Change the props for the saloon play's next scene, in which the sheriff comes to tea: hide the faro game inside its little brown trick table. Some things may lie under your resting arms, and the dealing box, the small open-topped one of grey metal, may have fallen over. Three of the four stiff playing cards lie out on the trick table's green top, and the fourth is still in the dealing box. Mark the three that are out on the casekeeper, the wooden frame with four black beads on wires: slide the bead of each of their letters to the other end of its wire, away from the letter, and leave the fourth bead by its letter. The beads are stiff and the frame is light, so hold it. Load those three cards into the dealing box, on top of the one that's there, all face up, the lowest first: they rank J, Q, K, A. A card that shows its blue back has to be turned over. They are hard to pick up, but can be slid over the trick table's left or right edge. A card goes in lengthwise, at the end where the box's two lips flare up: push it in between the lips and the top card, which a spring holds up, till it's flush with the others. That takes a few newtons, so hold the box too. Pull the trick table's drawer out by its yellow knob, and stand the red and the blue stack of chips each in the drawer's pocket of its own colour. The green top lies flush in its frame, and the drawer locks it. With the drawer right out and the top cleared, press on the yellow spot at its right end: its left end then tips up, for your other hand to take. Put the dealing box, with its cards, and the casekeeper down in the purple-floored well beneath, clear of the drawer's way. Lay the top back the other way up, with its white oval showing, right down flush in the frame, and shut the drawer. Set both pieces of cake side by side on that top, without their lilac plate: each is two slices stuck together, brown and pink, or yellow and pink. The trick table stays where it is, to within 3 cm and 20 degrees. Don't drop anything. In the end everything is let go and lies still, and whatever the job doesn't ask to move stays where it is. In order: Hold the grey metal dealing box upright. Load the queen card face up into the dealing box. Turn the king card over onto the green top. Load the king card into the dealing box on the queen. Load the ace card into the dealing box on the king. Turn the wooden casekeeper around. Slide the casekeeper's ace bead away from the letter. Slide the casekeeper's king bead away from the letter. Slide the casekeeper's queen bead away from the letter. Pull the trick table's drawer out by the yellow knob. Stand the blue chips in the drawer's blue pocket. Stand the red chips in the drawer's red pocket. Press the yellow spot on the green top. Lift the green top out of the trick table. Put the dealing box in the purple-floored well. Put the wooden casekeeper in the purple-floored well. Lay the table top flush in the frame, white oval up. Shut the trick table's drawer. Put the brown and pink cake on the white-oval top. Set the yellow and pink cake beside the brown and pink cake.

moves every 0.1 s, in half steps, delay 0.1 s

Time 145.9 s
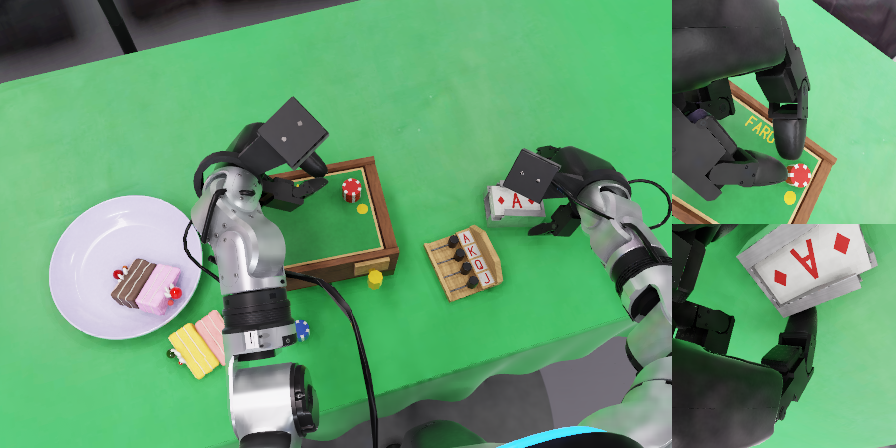C567 R573682334470595498500502600068e584630277 L499647326575566499511485402006e490632262

R504500501500502500505
R500498500500500500505
R500498500500500500505
R500470500
R499444498
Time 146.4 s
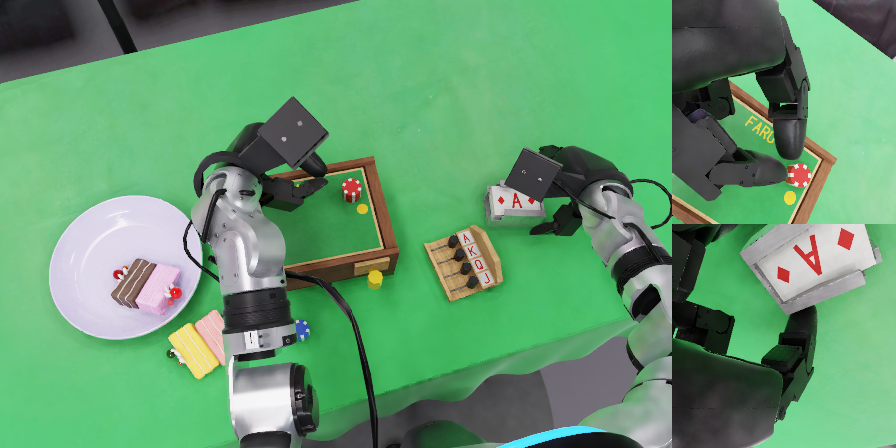C567 R573682334471596499501501600068e585629276 L499647326575566499511485402006e490632262

R492426493501504504496
R482424490500510508500
R474448484502522513494
R471472479504534516495
R471490477506540516491
